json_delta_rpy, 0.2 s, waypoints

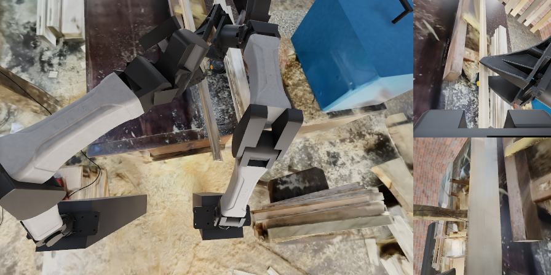R 524 -158 198, 51 73 -46, 7 -57 -82, 70. L 423 -161 206, 80 -22 -55, 15 -82 55, 11. Camera 91 -124 655, 28 -12 -95, -3 -99 11

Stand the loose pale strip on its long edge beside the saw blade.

{"right": {"position": {"x": -0.1, "y": -0.2, "z": -2.1}, "rotation": {"roll": -0.3, "pitch": 0.1, "yaw": -0.2}, "grip": 1.00}, "left": {"position": {"x": 1.0, "y": -1.0, "z": 3.6}, "rotation": {"roll": -0.4, "pitch": -0.4, "yaw": 0.0}, "grip": 0.00}}
